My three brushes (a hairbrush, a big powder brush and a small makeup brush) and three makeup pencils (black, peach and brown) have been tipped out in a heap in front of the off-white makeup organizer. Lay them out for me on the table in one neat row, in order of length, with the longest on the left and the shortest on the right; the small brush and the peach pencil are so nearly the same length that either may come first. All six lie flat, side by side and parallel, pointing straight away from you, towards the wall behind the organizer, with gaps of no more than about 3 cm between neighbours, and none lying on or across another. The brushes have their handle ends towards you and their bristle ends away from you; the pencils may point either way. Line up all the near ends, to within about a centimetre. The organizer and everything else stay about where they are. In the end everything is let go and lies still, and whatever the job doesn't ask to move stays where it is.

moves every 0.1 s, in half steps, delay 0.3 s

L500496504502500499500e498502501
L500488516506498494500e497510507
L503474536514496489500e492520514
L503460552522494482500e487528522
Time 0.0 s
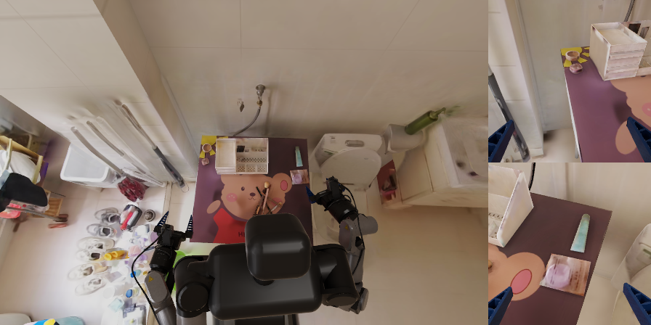C569 R580778334469557576593502536101e595766223 L427778298515525596599500485101e452747179

L504450565527492474500e484536531
L504440575530490468500e482544539
L504434584533490461500e479550550
L506430590533492454500e478554560
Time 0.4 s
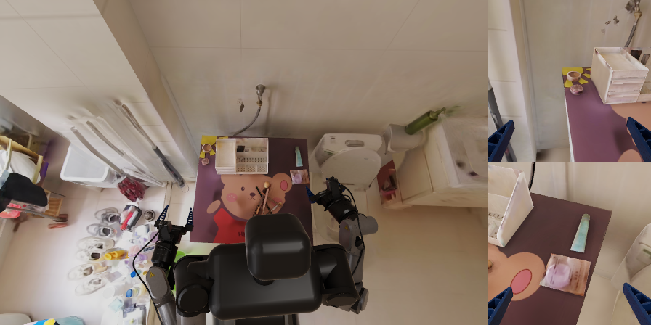C569 R580778334469557576593502536101e595766223 L427770308512509599599489489101e450752184

L510432594530494449500e477556570
L516436600527496444500e476554580
L528444604521502438500e478552591
L546454610514508435500e480548601
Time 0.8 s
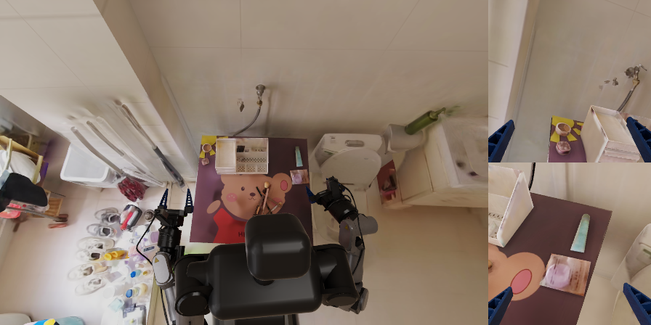C569 R580778334469557576593502536101e595766223 L427757326503484599591460491101e447762195

L566464617507512435500e480542610
L596472620499520437500e483534618
L630478618492530441500e486524623
L665486610482538448500e494514628
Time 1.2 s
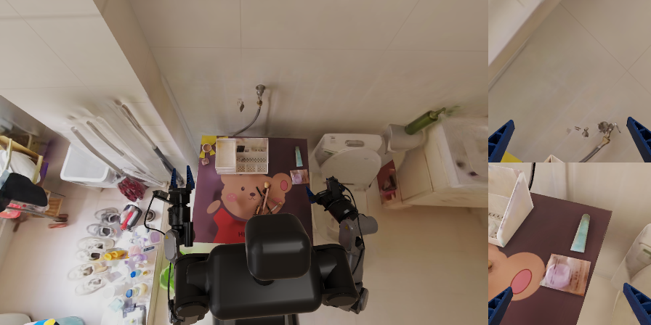C569 R580778334469557576593502536101e595766223 L434748348495475597563424484101e443771215

L697490593473544456500e497502630
L726492568469552468500e500490631
L744498536464556480500e505478631
L750508503461558493500e510466628
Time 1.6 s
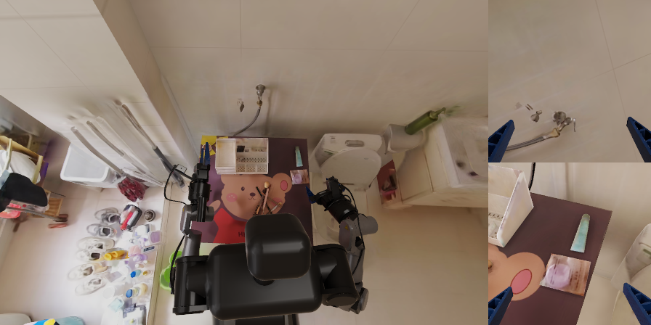C569 R580778334469557576593502536101e595766223 L466747370511488599524404486101e441774240

L744518466462560507500e514456623
L723532432463560520500e516446614
L692548407464556533500e519436608
L652560389466552544500e522428601
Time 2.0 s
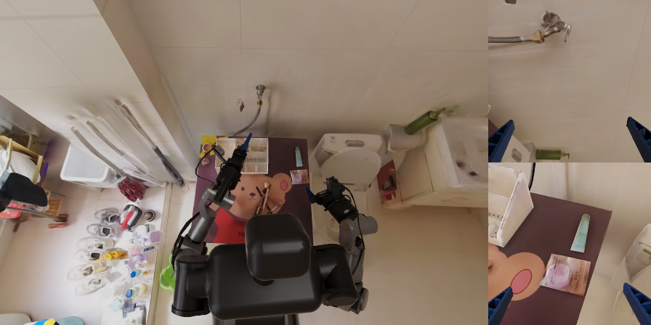C569 R580778334469557576593502536101e595766223 L521751370554518582517402510101e443767268

L609570382470548551500e525424590
L563576384474544558500e526420578
L520578394479538562500e527418568
L484570409484530561500e525418557
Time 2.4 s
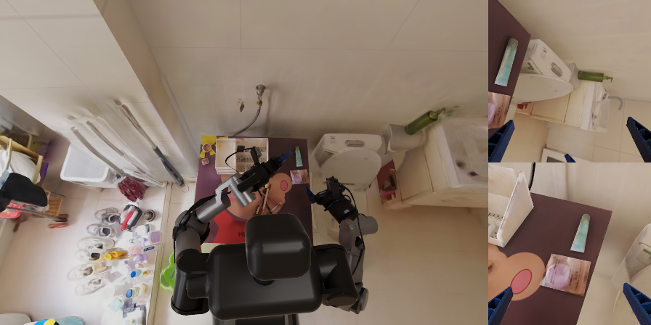C569 R580778334469557576593502536101e595766223 L549763349567551554547414522101e447755285

L455560427489524563500e525420548
L437548442491520562500e527424540
L426532459493516558500e524430532
L420520472496512551500e519436524
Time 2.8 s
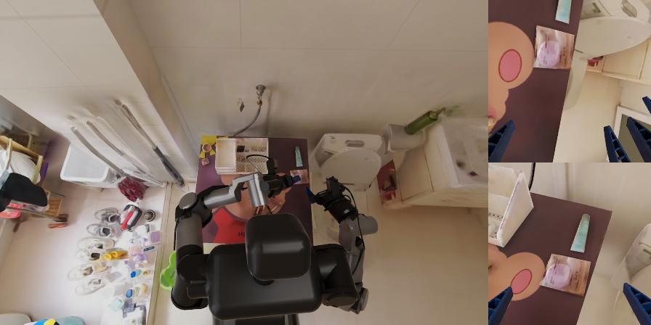C569 R580778334469557576593502536101e595766223 L547779329547583530583447516101e452740297

L423508481499510545500e516442518
L430502489501506539500e514450512
L443496495500504531500e512460509
L458496500499502522500e509472506
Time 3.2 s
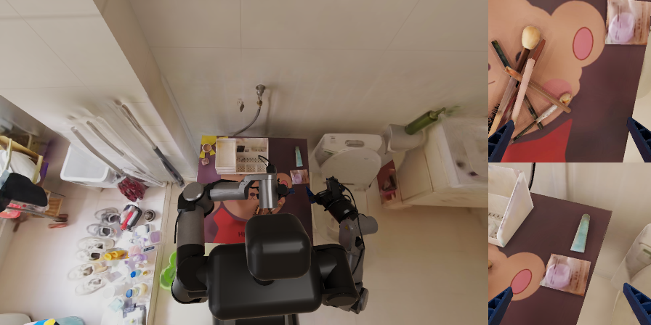C569 R580778334469557576593502536101e595766223 L532784321515596523598483509101e457727303

L475496501501500513500e507484503
L488498500501500506500e503494501
hold
hold
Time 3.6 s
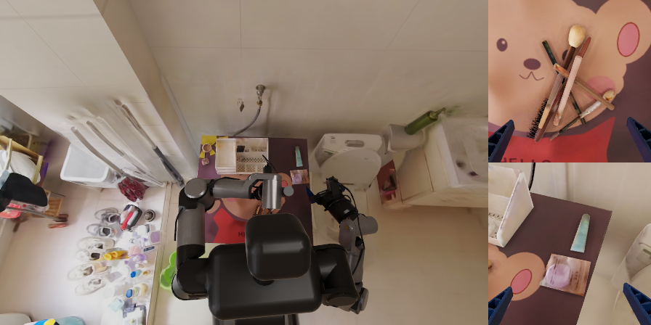C569 R580778334469557576593502536101e595766223 L523783320499597523600499507101e459721305

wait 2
L501526502505510501500e495508499
L503582493514534501500e481522495
L500626472518554499500e469536491
L491610459510546501500e471532492
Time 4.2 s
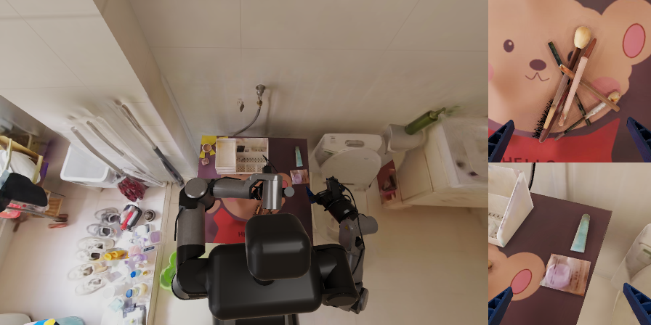C569 R580778334469557576593502536101e595766223 L523785321499597525600500504101e458722304

L491552473502520503500e488516496
L499510494
hold
hold
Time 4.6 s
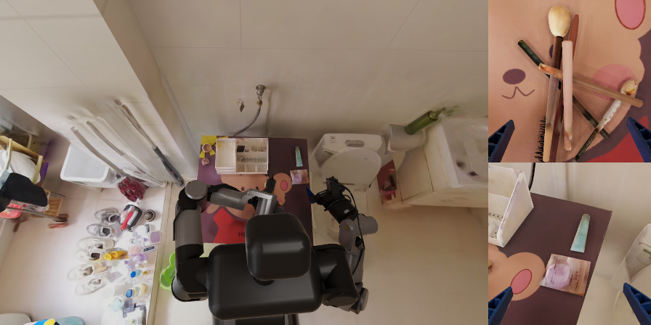C569 R580778334469557576593502536101e595766223 L523804315507595532597501476101e454726303

hold
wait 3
L499506503501500497460
L500510504501500497460
L498514504500500500460
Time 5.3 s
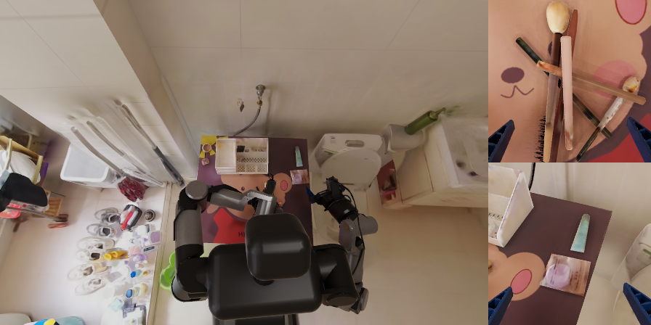C569 R580778334469557576593502536101e595766223 L523804315507595532597501476101e454726303

L500514504498500501460
L501514502498502501464
L501514502500500500480
L501516502500500500494
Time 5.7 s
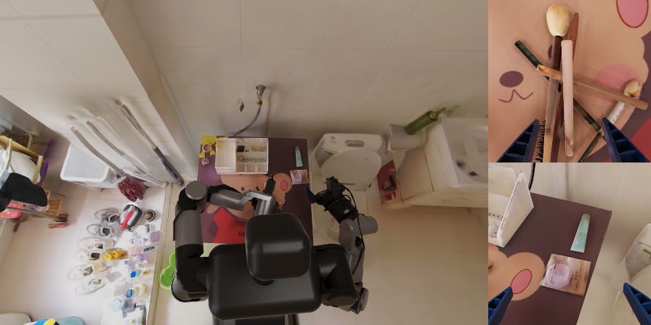C569 R580778334469557576593502536101e595766223 L523806317508594532597500476033e454727303

L501516502
L500520504
L501526506
L500522504
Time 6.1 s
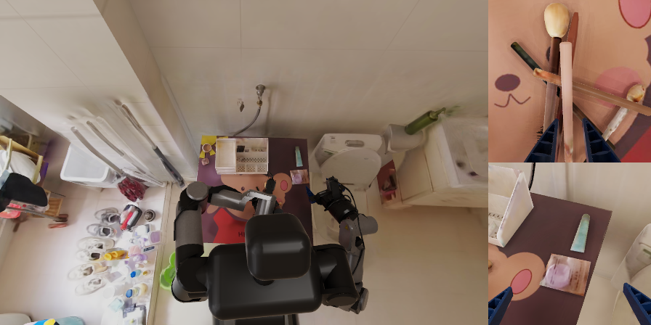C569 R580778334469557576593502536101e595766223 L523808317508594532597500476021e454729303

L501514502
L500510500
L500506500500500500480
L499504498500500500480
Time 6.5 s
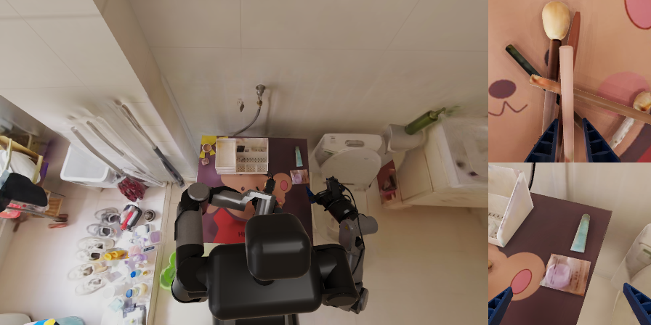C569 R580778334469557576593502536101e595766223 L524812319508594532597500476021e455730302

L501502497500502500492
L501502497500500500492
L499502498498500501492
L499494498
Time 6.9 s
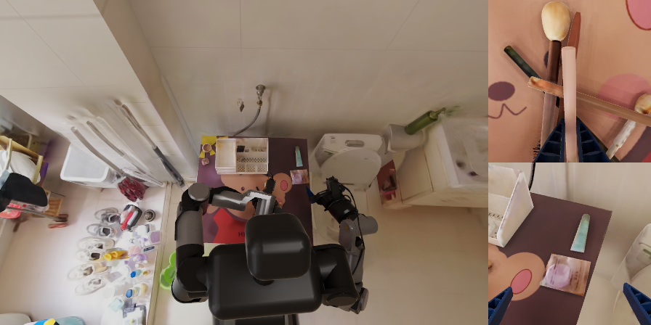C569 R580778334469557576593502536101e595766223 L524812319508594533597500476009e455731302

L499486498
L501440502
L499402503
L504428507
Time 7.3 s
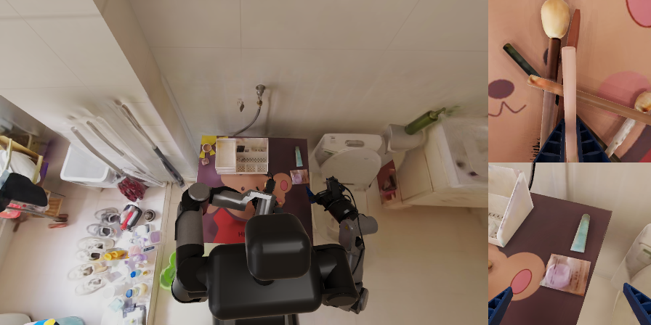C569 R580778334469557576593502536101e595766223 L524811318507595532597500476009e455729302

L503476505
hold
hold
L477508497496496500492e480504498
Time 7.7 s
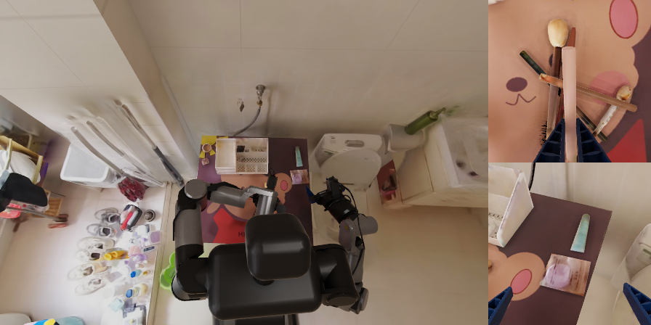C569 R580778334469557576593502536101e595766223 L524799318508595532597500476009e453724304

L428530485480484503492e440512490
L373550465464470503492e397522476
L347558445458462504492e377524463
L360550435460464503492e387520456
L409530450473476502492e424512464
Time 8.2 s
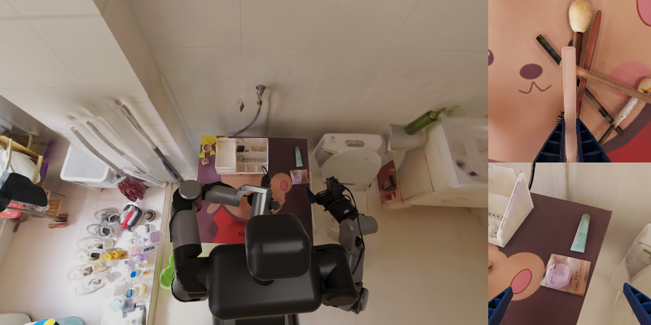C569 R580778334469557576593502536101e595766223 L506806313502599516600499490009e442726300

L463510478488490500492e469504484
L496502493
hold
hold
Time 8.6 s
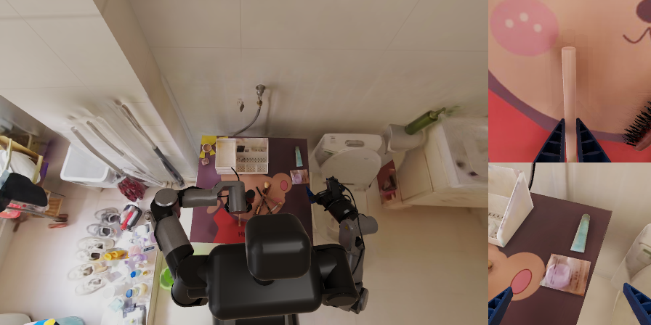C569 R580778334469557576593502536101e595766223 L490812305499600500600501504009e428728296

hold
L501512502
L499524503
L500524500
L500520500
L502520499
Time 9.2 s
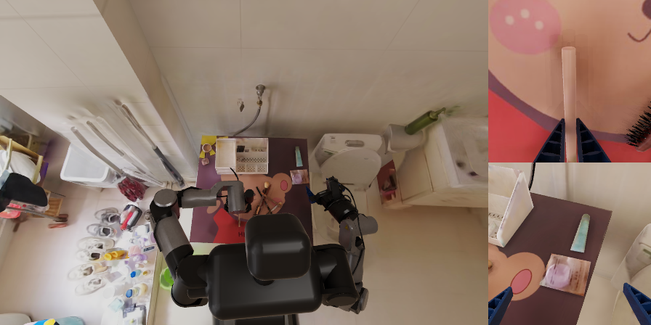C569 R580778334469557576593502536101e595766223 L491814306500600500600500505009e428730295

L499516498
L501510497
L500504500500500500514
L502502499500500500508
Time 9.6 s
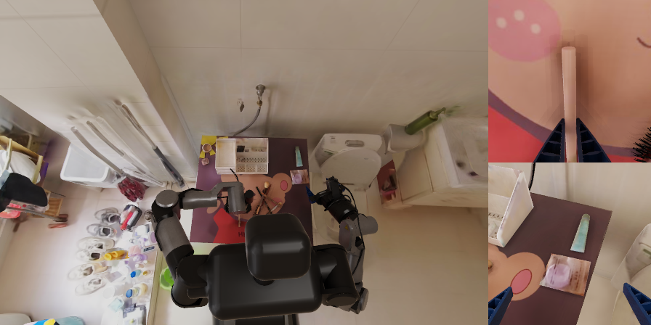C569 R580778334469557576593502536101e595766223 L491817306500600500600500505009e428731295

L500498500500500500505
L500494500
L500466500
L498440501
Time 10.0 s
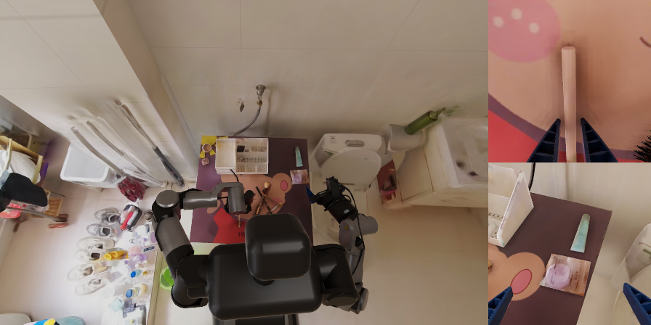C569 R580778334469557576593502536101e595766223 L491818306500600500600500505017e428731295

L500438504503500501504
L500450504
L501472502
L499490503
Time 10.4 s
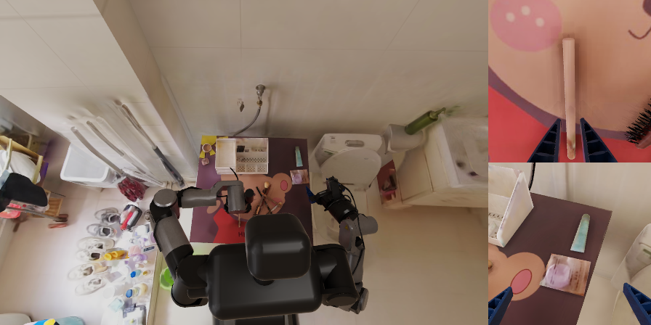C569 R580778334469557576593502536101e595766223 L491809305500600500600500505018e428728295

hold
hold
hold
L505500504500496500500e504498502
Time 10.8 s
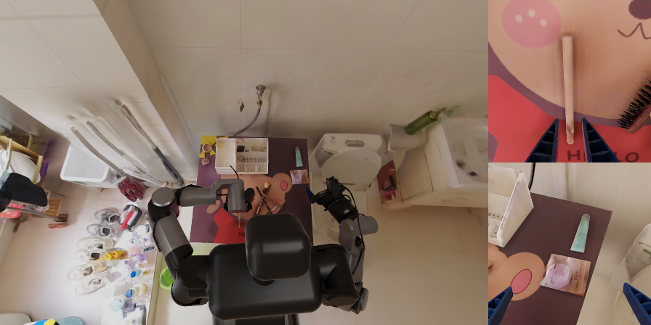C569 R580778334469557576593502536101e595766223 L491806306500600500600500504020e428725297

L520500514499484498500e520496509
L545500524497470499500e540496520
L566500535497458499500e563492527
L580500540497450499500e579486529
L587498543498444501500e588482529
L593494544500442500500e593480523
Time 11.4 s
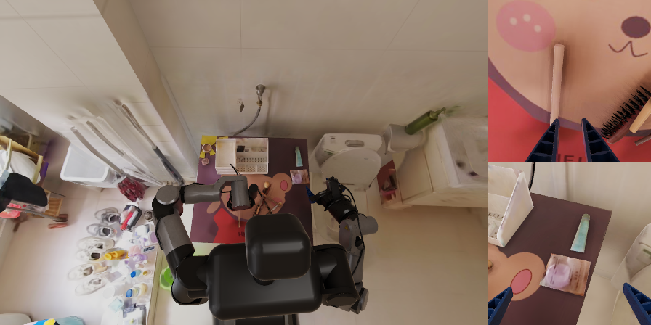C569 R580778334469557576593502536101e595766223 L499806310500600498597500526020e435724300

L590492541501444502500e592478517
L583492536501448502500e588478510
L572492529503454501500e575480504
L554492523504464500500e556484499
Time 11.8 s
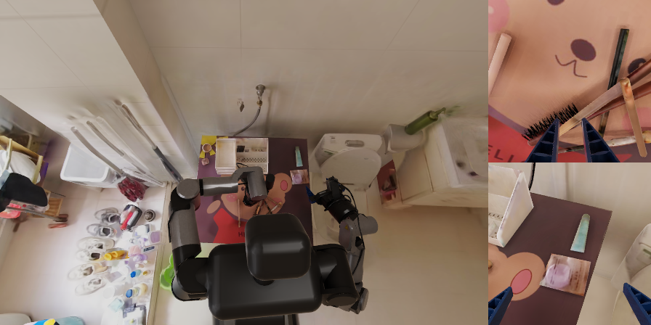C569 R580778334469557576593502536101e595766223 L517805319500600497577501564020e452721304

L533494513503480501500e534490498
L512498504500494500500e516496500
hold
hold
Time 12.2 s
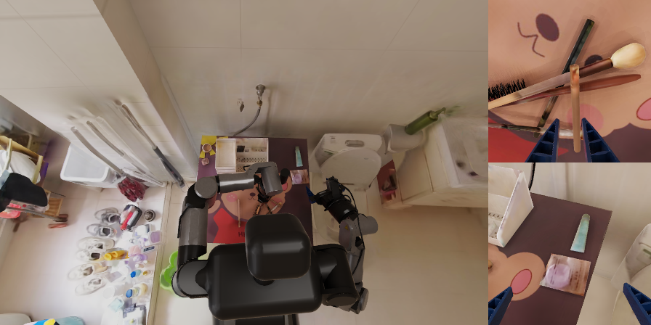C569 R580778334469557576593502536101e595766223 L528803323501600499557500582020e464718305

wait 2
L501512502
L501524502
L501532497
L501526497
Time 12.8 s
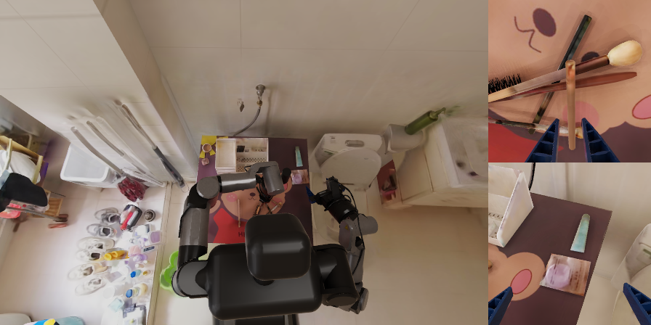C569 R580778334469557576593502536101e595766223 L528804324501600499557500582020e466718305

L501526497
L501528497
L501524497
L501514497
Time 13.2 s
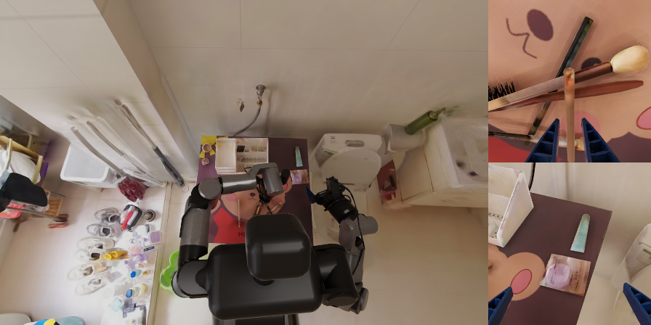C569 R580778334469557576593502536101e595766223 L528809324501600499557500582020e466720304

L501510497
L501506497500500500480
L502504496500500500480
L503502498500500500492
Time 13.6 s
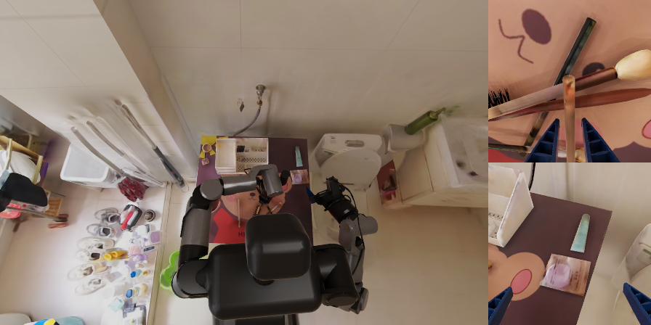C569 R580778334469557576593502536101e595766223 L528812324501600499557500582014e467722304

L502502499500500500493
L502502499500500500493
L501502497500500500493
L501494497
L501486497
L498456501
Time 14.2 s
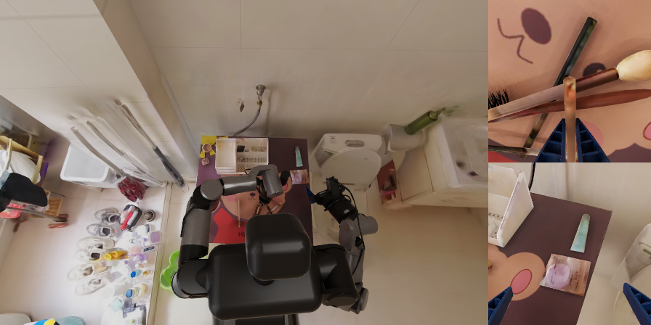C569 R580778334469557576593502536101e595766223 L528812324501600499557500582008e467722304

L499432503
L501422506
L502422503
L502452503502548499493e499464503
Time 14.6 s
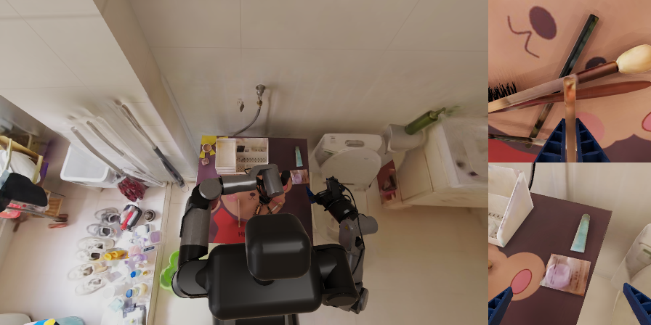C569 R580778334469557576593502536101e595766223 L528805323501600499557500582008e466719304

L502482503502596499493e507482500
L498498504503560501493
L500498500500512500493
hold
